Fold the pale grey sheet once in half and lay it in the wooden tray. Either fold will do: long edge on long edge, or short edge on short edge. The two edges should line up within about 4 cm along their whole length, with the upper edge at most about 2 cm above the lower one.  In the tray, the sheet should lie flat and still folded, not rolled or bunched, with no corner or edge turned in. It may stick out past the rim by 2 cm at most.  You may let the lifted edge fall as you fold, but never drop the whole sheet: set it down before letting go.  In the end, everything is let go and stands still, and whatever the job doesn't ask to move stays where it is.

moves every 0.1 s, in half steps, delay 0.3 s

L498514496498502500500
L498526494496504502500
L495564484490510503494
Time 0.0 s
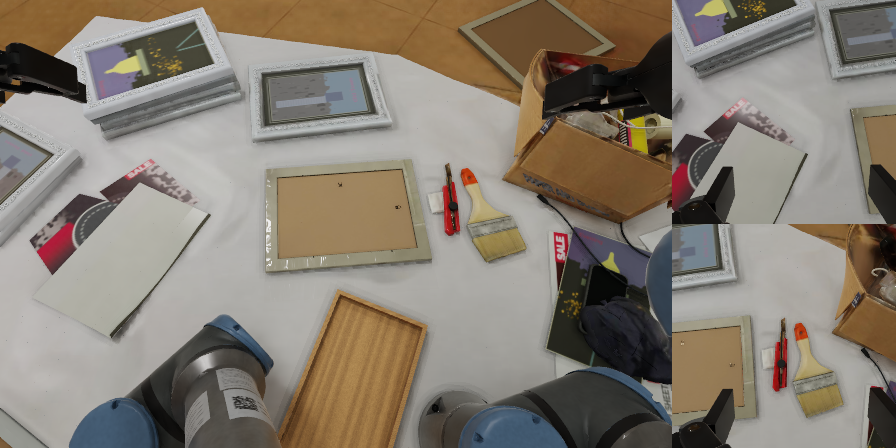C565 R571579323501587549600500498088 L415577328500587549600500500088

L491592477486514505494
L488626467482520505487
L486638463480520505492
L486648461478522505486
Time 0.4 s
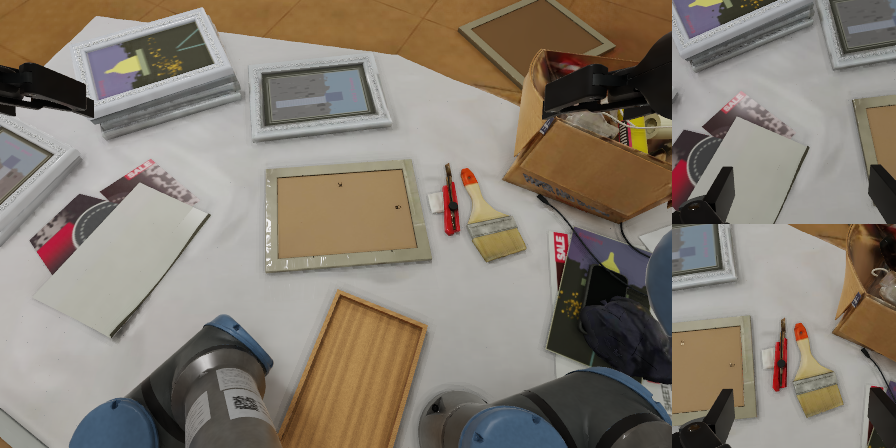C565 R571579323501587549600500498088 L415584326501589546600501496085

L486646461478522507492
L486646463478524507486
L486646461478522507493
L486648461476522505487
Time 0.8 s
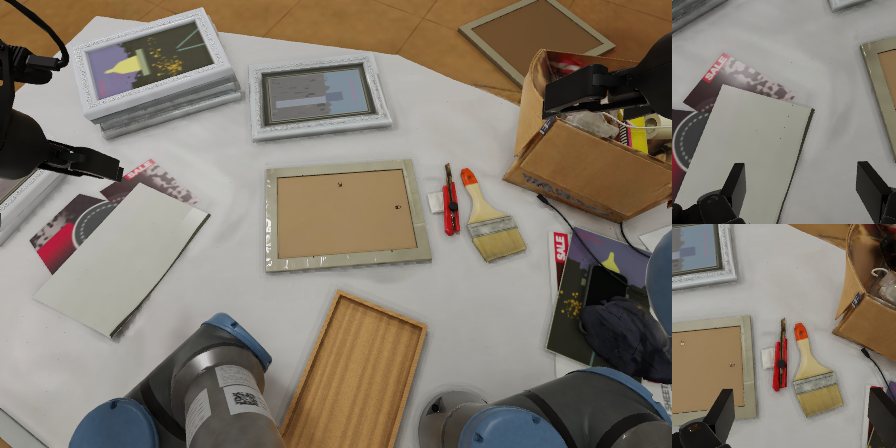C565 R571579323501587549600500498088 L412609319503594534598503483071

L486648461476522505493
L486648461476524505487
L488646463478524507492
L488634465480520507488
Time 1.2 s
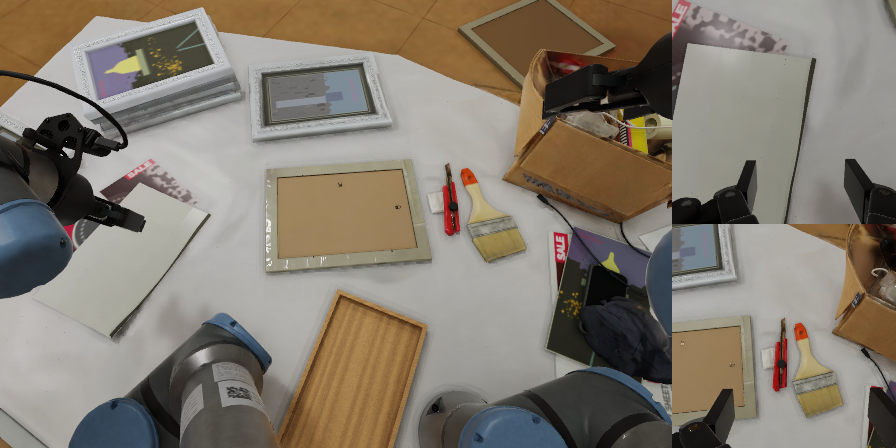C565 R571579323501587549600500498088 L410635312503598519595503469058

L490620469482518505494
L493584478488512503493
L497558484492510502500
L498524492
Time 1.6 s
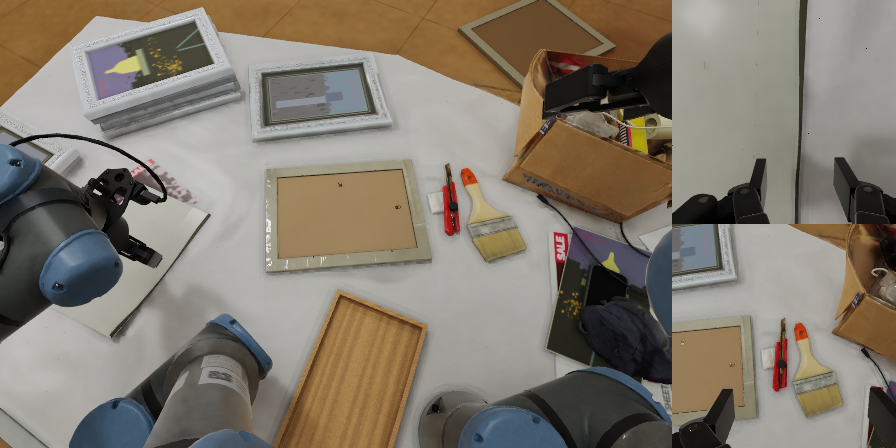C565 R571579323501587549600500498088 L407661306501600505590502456045

L500510496
hold
hold
L500504500
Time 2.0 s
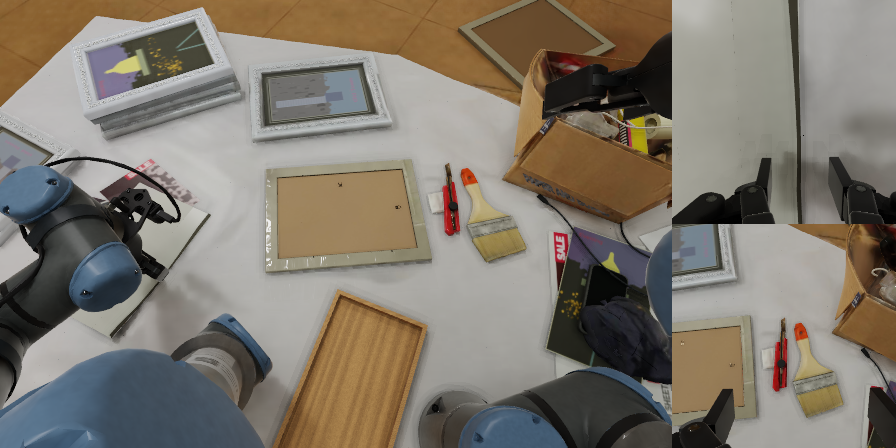C565 R571579323501587549600500498088 L407670303500600501587500451041

L498508500
L498518502
L498526500
L498532500
L498532500
L498524500
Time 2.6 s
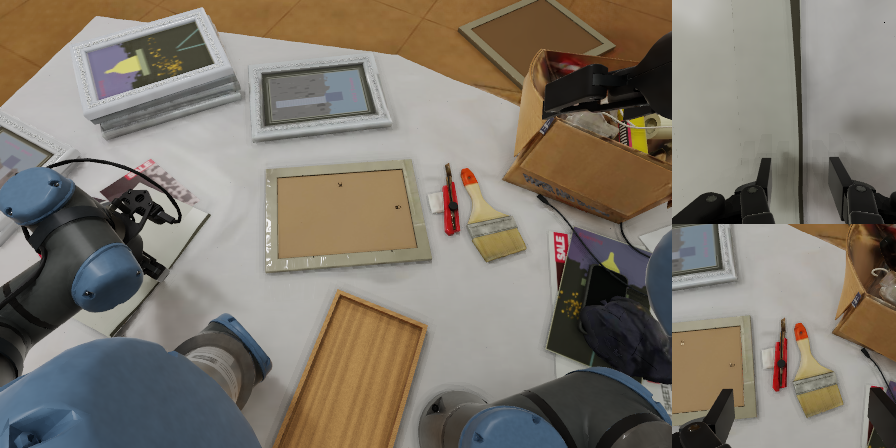C565 R571579323501587549600500498088 L406672304500600501587500451041

L500518500
L500508500498500500460
L500506500498500500460
L500500500498500500461
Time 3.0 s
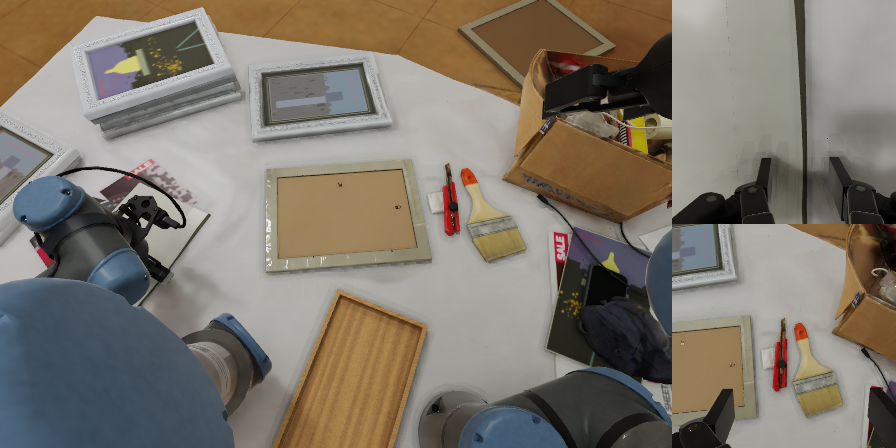C565 R571579323501587549600500498088 L406677304500600501587500451041

L500500500500500500477
L500500500500500500492
L500500500500500500492
L500502500500500500492
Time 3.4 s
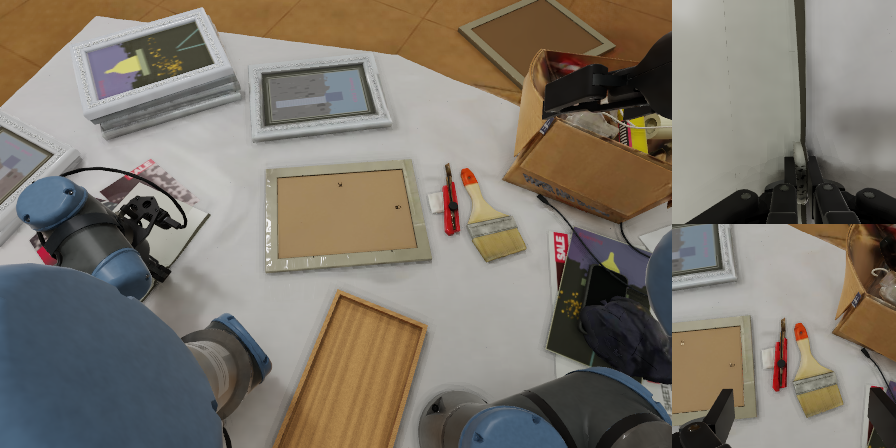C565 R571579323501587549600500498088 L406678304500600500587500451009

L498492500
L494484502
L484460507
L473442512
L463418518
